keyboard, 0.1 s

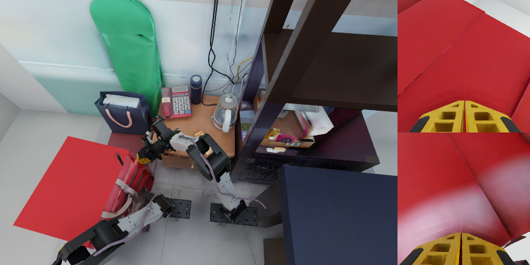R -253 885 329, -82 35 -46, 44 89 -10, 0. L -459 866 -12, -45 44 78, -60 -80 10, 0. Camera 986, 2 88 47, 100 -2 0

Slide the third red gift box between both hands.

R> d8 f4 s2 i1 j1 L> f4
